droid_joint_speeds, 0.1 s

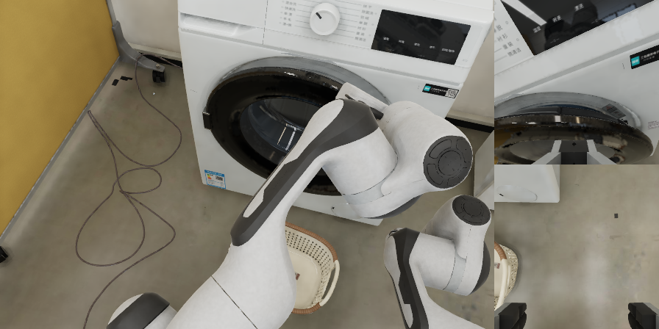R joints -1 -39 -1 -159 -1 120 44, 325 -262 310, 0 0 -100, -1 -100 0, 78. L joints 10 -25 -44 -99 23 112 20, 429 -57 690, 72 23 -65, -7 -92 -40, 0. Camera -132 51 1393, 49 12 -87, 25 -97 0

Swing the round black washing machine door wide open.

[0.00, 0.00, 0.00, 0.00, 0.00, 0.00, 0.00, 0.00, 0.29, 0.83, -0.67, 0.54, 0.67, -0.56, -0.26, 1.00]
